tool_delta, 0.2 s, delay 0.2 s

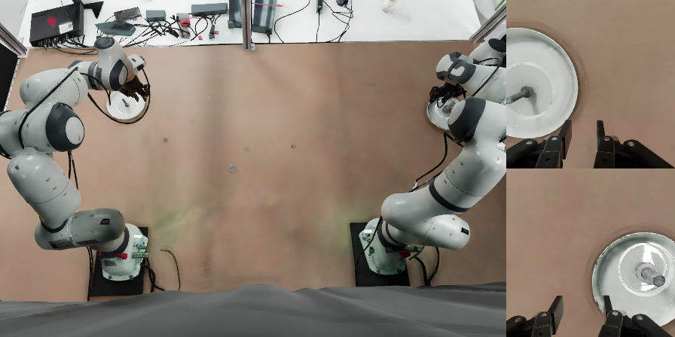R 808 1184 725, -1 100 0, 100 1 5, 48. L -512 1201 750, 1 100 -1, 100 -1 2, 31. Camera 1309, 0 95 33, 100 1 0

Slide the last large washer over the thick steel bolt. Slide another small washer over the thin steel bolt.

R476439498498499502499 L492516502501501498500
